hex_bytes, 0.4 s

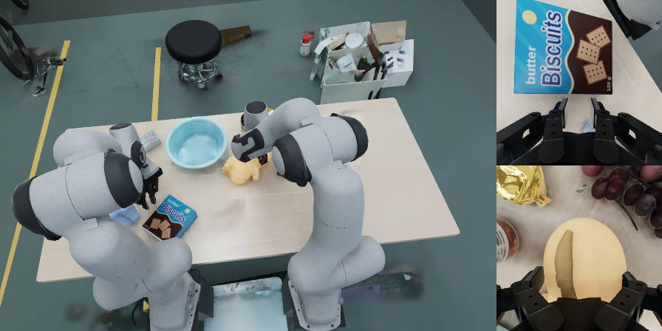R 8 1136 678, 0 100 0, 54 0 -84, 85. L -403 1077 442, 8 89 -44, -52 -34 -78, 28. Camera 1176, -2 87 49, 100 2 0

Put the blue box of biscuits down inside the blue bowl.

7E28095197FF7F87F700B800800800800800800AA6
